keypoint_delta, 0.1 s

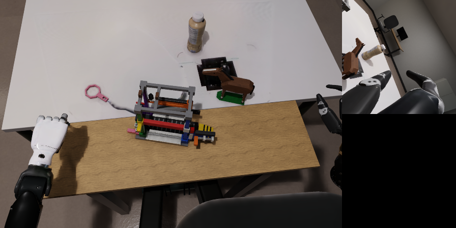R 380 556 340, -59 1 81, 36 -89 28, 24, tips -1 93 171, -1 138 178, -14 100 120, -32 100 120, -50 102 118. L -328 737 335, -3 75 66, 19 -64 74, 12, tips -1 105 162, -4 137 172, 7 102 116, 26 106 115, 44 111 111. Camera 872, 0 90 45, 100 0 0

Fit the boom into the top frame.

R500500500498505499502495501t500500500i500500500r500500500 L499491501519506492529491510i500500500
